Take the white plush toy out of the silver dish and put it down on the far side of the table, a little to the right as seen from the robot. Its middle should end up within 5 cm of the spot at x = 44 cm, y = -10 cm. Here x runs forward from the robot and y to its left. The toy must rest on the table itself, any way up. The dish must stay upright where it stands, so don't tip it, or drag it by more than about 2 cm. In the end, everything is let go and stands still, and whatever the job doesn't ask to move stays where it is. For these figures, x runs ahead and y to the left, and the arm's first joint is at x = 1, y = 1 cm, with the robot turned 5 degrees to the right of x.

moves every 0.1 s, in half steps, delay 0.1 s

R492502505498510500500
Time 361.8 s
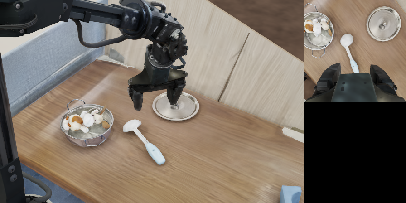C539 R499618394490597523404497472052

R487504511498522502500
R477508514496528502500
R470508517494532501500
R466508518494532501500
R466510518496530502500
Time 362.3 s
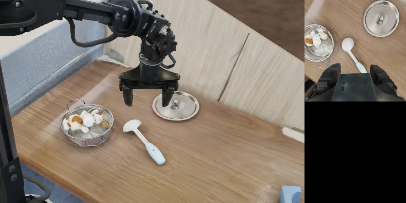C539 R494619396494598521400494502052

R466510518496530502500
R467510515494532503500
R468510517494530501500
R468512517494530501500
R466514518494530503500
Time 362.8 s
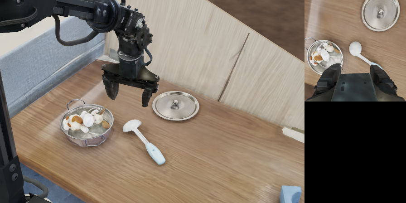C539 R487620400499598518406493535052

R468514517494532503500
R468514519494530503500
R468516519494530503500
R468520517492530503500
R468518519494532503500
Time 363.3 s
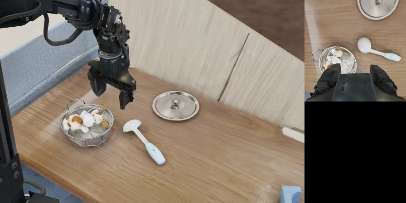C539 R479623402502599512423494564052

R470518521494532503500
R470518521494530503500
R470520521494530503500
R470522519494532503500
R481516512494516503500
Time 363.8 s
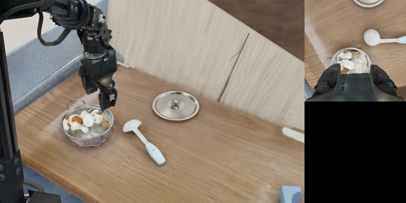C539 R472627406503600507449495586052

R485514512496512502500
R485516514496520500500
R483518512496518500500
R487514509496510502500
R489512509496508502500
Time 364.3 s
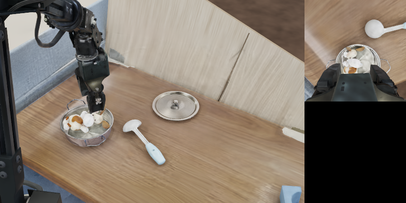C539 R470629407503600504461498592052

R489514509496514502500
R487516509496514502500
R487516509496514502500
R489514509498512502500
R493510507
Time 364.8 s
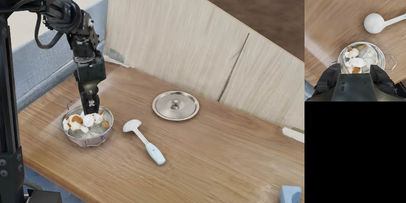C539 R468631408502600501473499596052

R495506507
R495504509
R497506506
R498504504
R498502502
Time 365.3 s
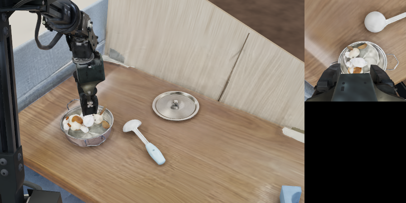C539 R467632408502600501473500596052

hold
hold
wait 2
R494516497498496500500
R487530495500494500500
R489540493
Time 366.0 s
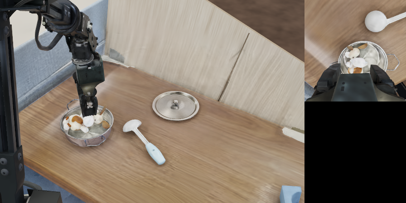C539 R467634409502600502472499596052

R495540494
R499534488
R499526488
R499522488496498500489
R499524486494500501489
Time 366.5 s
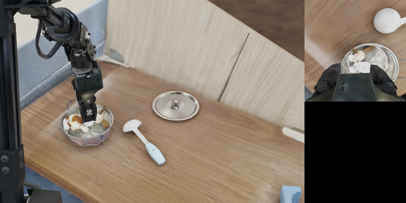C539 R466639411503600505470496595048

R498518484494500501460
R500516482492500501460
R502516482492500501463
R502516482492500501463
R502516482492500501464
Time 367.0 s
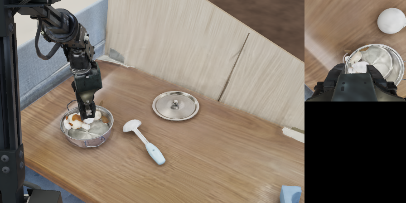C539 R466639412503600506470495595037

R504496479492500501490
R504472479492500501490
R504446483494502501490
R505424489498500500475
R506444499504500500494
R504476504
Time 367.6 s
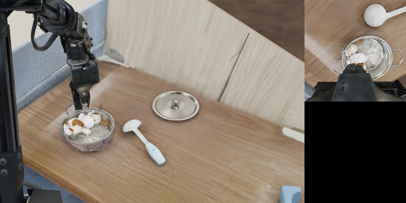C539 R465630407502600499470501595000

R502494500
R504496500
R504496498
R502496498
hold
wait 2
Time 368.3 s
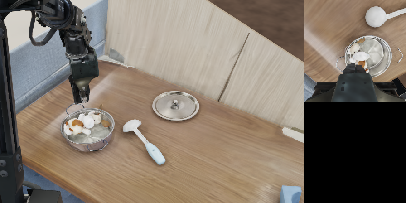C539 R465629408502600500470500595000

hold
R501502494507496505540
R503504490515490509540
R505504487519492508535
R507510485517494508516
R505514487517494510505
R507514487515494509500
